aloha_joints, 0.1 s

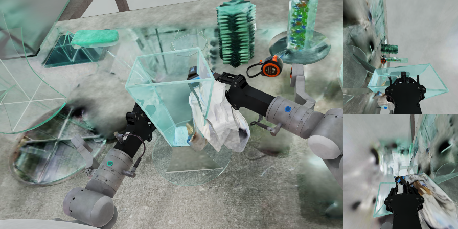R joints 26 51 -37 -86 141 39 13, 520 -123 241, 52 85 7, 4 6 -100, 30. L joints 3 20 42 -118 -106 -31 7, 461 35 220, 96 -27 4, 0 15 99, 0. Camera 0 -204 704, 65 27 -71, 18 -96 -20
[0.047, 0.350, 0.725, -2.055, -1.857, -0.536, 0.115, 0.00, 0.448, 0.882, -0.650, -1.503, 2.453, 0.675, 0.221, 0.43]

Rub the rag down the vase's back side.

[0.026, 0.446, 0.647, -2.057, -2.008, -0.365, 0.081, 0.00, 0.258, 0.905, -0.539, -1.705, 2.438, 0.495, 0.177, 0.00]
